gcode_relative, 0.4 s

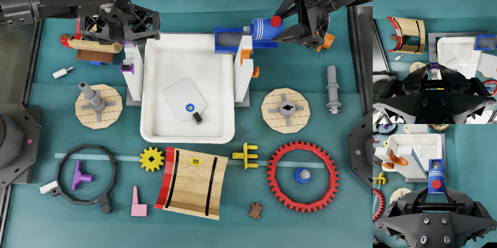R 279 -195 111, -2 69 -72, 100 2 -1, 46. L 210 144 166, 25 -1 -97, 1 -100 1, 27. Camera -176 0 785, 30 2 -95, 3 -100 -1

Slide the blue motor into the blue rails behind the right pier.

T1 G91 G1 X-0.1 Y6.4 Z-4.3 A-0.4 B-0.2 C-0.6 S33.7
T2 G91 G1 X0.0 Y0.0 Z0.0 A0.0 B0.0 C0.0 S14.3
